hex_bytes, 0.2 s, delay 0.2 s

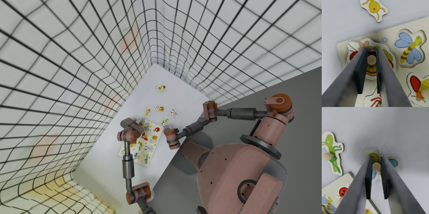R 68 1194 -15, -1 97 25, 56 21 -80, 11. L -150 1180 45, 22 93 29, 79 0 -61, 11. Camera 1213, 0 99 13, 100 0 0

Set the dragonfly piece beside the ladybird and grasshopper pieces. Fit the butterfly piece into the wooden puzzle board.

8028008018007FD800FFF7D68118457DE815850FFF
